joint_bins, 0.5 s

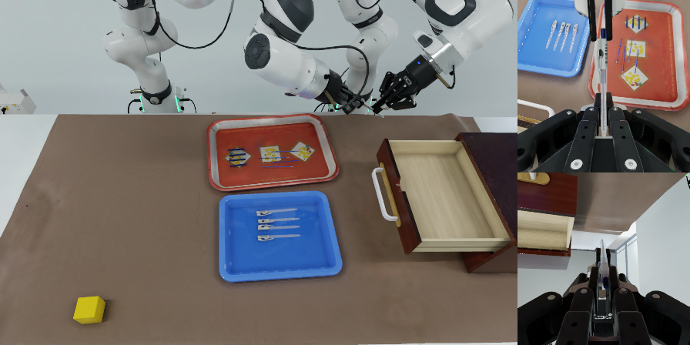R joints 28 19 22 -90 51 130 96, 410 246 306, -22 78 -58, -96 -27 1, 12. L joints 45 -42 -29 -141 -58 88 112, 392 316 268, 14 -63 -76, -98 -22 0, 9. Camera 1049 -38 875, -59 3 -81, 2 100 2

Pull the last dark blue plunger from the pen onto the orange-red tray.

133 134 129 131 126 132 130 1 126 128 128 129 125 126 127 0
